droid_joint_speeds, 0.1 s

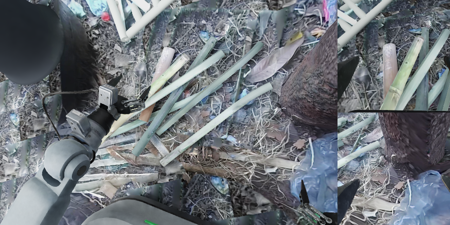R joints -121 49 42 113 34 -3 -8, 292 -330 210, 76 23 -60, 27 -96 -3, 101. L joints 92 -71 -25 -115 -17 27 -5, 426 210 229, 82 -11 -56, -13 -99 1, 101. Camera 334 -112 851, 4 30 -95, 25 -92 -28

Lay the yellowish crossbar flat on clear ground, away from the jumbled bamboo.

[0.00, 0.00, 0.00, 0.00, 0.00, 0.00, 0.00, 0.00, -0.01, 0.09, -0.02, -0.06, -0.01, 0.23, 0.04, 0.00]
